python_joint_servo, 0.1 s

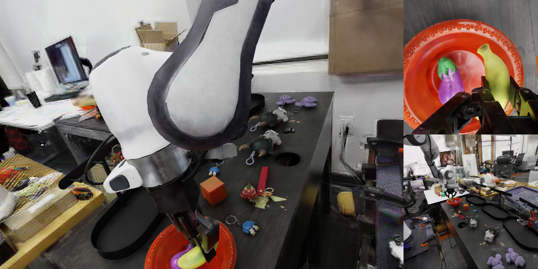R joints 15 33 20 -115 -5 139 -38, 454 343 77, -18 4 -98, -94 28 18, 26. Camera 243 539 449, 54 -70 -46, -84 -50 -22
arm.servo_j([0.261, 0.574, 0.346, -2.015, -0.094, 2.432, -0.656])
arm.gripper.move(0.026)

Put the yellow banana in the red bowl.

arm.servo_j([0.264, 0.640, 0.348, -1.975, -0.111, 2.481, -0.673])
arm.gripper.move(0.000)
